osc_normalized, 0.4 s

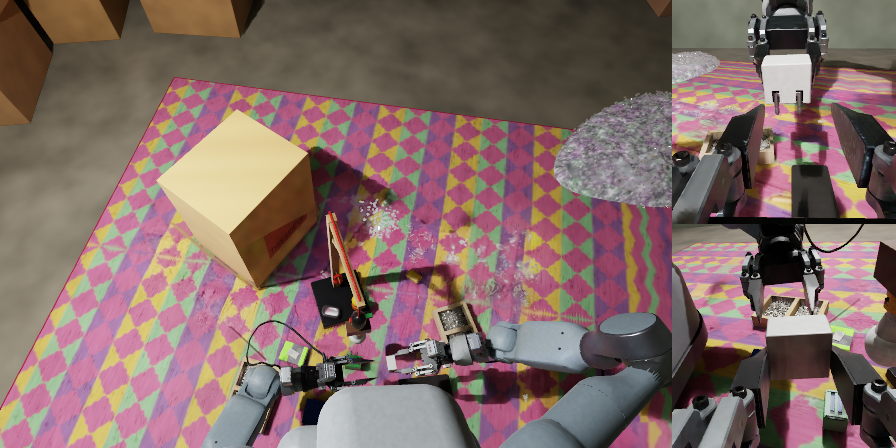R 265 -91 264, -8 94 -33, 100 7 -3, 38. L 253 -31 260, 9 -100 0, -100 -9 1, 43. Camera 42 43 1476, 48 0 -88, -3 -100 -2

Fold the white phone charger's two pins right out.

[-0.027, 0.029, 0.062, 0.124, -0.007, 0.022, 1.00, 0.002, 0.000, 0.001, 0.000, 0.000, 0.000, 0.16]
